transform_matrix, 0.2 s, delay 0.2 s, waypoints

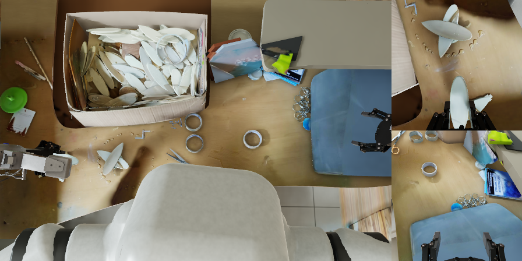R 284 -408 152, 36 61 -71, 93 -33 18, 69. L 214 374 67, 14 -32 -94, -97 15 -20, 29. Camera 52 6 1021, 25 0 -97, 1 -100 0
right matrix: 0.117 0.927 0.355 0.284 0.720 -0.326 0.612 -0.408 0.683 0.184 -0.706 0.152; gripper: 0.069
left matrix: -0.203 -0.969 0.143 0.214 -0.936 0.149 -0.319 0.374 0.288 -0.199 -0.937 0.067; gripper: 0.029

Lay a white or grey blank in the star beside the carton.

right matrix: 0.112 0.930 0.350 0.285 0.725 -0.317 0.611 -0.408 0.679 0.185 -0.710 0.152; gripper: 0.070
left matrix: -0.177 -0.950 0.257 0.221 -0.917 0.064 -0.395 0.337 0.358 -0.306 -0.882 0.072; gripper: 0.000
